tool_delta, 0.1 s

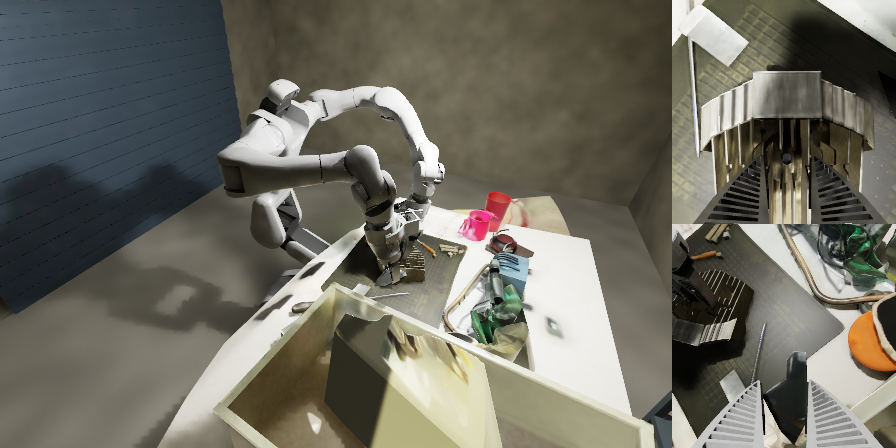R 159 674 736, 22 94 25, 38 15 -91, 44. L 245 814 991, -15 99 -2, -11 0 99, 43. Base. Camera 900, 0 56 83, 100 0 0

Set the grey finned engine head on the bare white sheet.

R500500500500500500494 L499500497500500500457 B500500500
